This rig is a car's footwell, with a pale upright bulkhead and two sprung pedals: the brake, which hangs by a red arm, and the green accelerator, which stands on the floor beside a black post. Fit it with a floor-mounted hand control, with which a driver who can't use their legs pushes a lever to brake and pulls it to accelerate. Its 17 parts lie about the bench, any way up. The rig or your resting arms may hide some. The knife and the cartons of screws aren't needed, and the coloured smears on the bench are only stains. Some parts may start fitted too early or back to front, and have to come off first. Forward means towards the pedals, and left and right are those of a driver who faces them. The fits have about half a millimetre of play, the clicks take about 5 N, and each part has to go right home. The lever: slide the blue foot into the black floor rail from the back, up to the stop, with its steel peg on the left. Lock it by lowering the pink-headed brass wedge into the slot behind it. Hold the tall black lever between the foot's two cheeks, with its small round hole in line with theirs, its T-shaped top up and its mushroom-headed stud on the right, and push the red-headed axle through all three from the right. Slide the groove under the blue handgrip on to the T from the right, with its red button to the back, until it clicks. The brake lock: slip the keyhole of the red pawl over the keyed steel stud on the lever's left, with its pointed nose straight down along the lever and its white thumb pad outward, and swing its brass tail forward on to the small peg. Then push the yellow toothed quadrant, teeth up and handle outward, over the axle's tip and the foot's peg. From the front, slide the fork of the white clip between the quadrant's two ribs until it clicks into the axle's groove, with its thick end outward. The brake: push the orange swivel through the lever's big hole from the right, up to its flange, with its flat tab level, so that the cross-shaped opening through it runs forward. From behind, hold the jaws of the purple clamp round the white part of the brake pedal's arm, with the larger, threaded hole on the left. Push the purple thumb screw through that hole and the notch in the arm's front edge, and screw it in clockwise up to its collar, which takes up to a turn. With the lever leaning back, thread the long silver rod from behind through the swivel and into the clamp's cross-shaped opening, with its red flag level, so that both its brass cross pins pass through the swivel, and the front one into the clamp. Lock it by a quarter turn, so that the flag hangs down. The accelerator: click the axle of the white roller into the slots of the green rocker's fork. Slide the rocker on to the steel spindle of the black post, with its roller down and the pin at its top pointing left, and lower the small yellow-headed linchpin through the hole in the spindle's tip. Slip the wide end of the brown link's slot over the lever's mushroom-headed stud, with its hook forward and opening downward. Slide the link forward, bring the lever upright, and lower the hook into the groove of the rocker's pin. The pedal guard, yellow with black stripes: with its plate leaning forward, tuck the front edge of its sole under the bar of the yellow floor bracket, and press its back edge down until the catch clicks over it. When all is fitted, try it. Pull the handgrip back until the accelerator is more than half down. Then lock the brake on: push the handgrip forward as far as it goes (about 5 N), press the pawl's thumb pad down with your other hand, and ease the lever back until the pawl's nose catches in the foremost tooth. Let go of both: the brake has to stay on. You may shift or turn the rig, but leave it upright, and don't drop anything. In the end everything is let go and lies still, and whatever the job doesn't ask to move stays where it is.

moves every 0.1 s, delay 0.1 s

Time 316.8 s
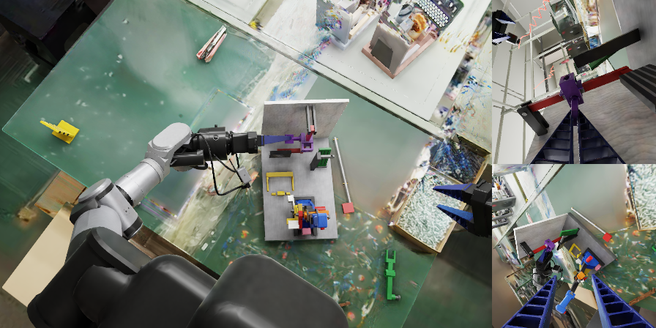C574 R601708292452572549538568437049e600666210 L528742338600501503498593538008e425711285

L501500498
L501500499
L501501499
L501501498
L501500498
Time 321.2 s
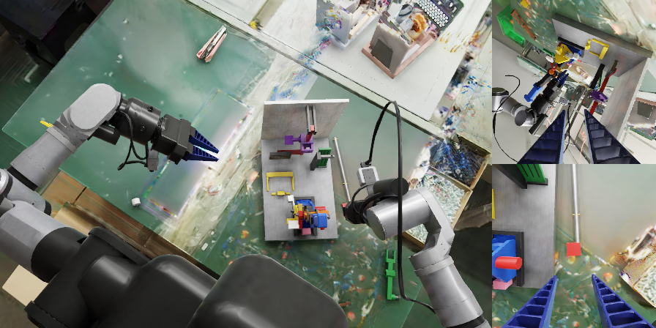C574 R573760294496597525599501514049e592681218 L482726320581551473499549587027e388682284

R500502501
hold
hold
R499511504
R499521506501499500500
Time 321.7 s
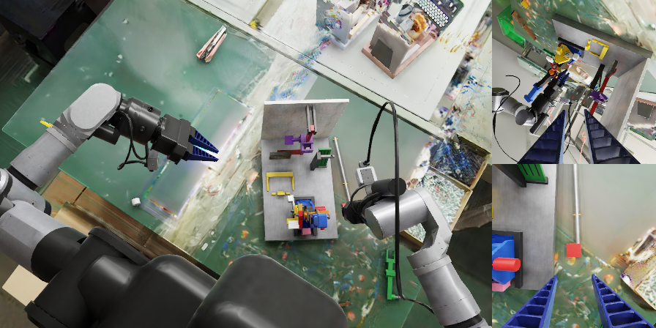C574 R573762295496597525599500514049e590683219 L482726320581551472499549587027e388682284

R499527505
R500526505
R499515503
R500513502
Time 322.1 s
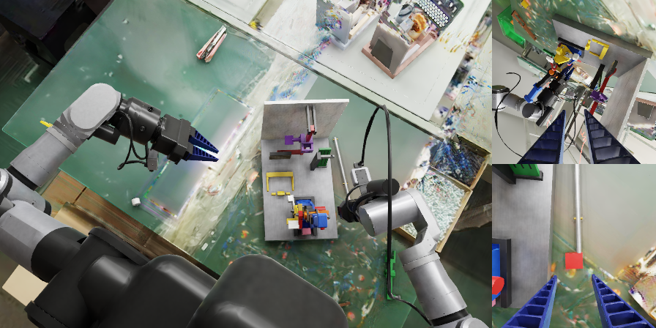C574 R572772296496597525599501515049e587686221 L482726320581551472499549587027e388682284

R500515504501499500500
R499516503
R500508502
R499506502
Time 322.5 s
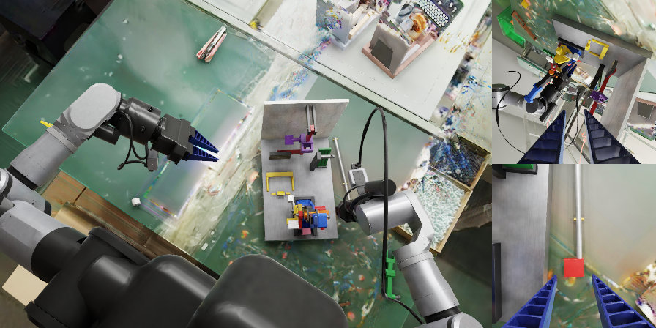C574 R572776298495597526599501515049e585688222 L482726320581551472499549587027e388682284

R499507503
R499508502
R500507502
R500507502
